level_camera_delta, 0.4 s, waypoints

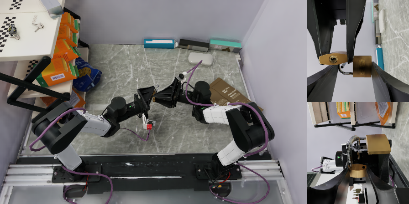R 49 744 475, -96 4 29, 3 100 -2, 29. L 29 762 502, 89 3 46, -4 100 1, 57. Camera 943, 4 86 52, 100 -4 0

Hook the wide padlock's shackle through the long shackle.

R500500500500500500471 L503510495498501491459
